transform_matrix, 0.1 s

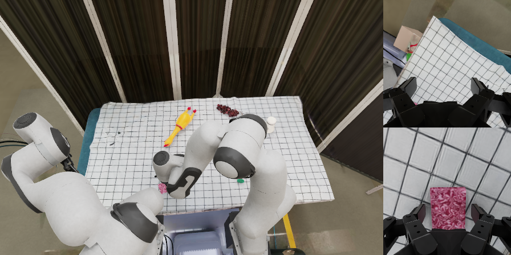R 214 144 19, 0 0 -100, -93 -37 0, 72. L 209 521 314, 0 0 -100, 84 54 -1, 85. Camera -198 30 1210, 54 -1 -84, -3 -100 0
right matrix: 0.366 -0.931 0.000 0.214 -0.931 -0.366 -0.004 0.144 0.003 0.002 -1.000 0.019; gripper: 0.072
left matrix: -0.542 0.840 -0.004 0.209 0.840 0.542 -0.004 0.521 -0.001 -0.006 -1.000 0.314; gripper: 0.085

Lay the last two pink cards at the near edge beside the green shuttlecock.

right matrix: 0.365 -0.931 -0.001 0.213 -0.931 -0.365 -0.001 0.143 0.000 0.001 -1.000 0.021
left matrix: -0.542 0.840 -0.002 0.210 0.840 0.542 -0.003 0.521 -0.001 -0.004 -1.000 0.315
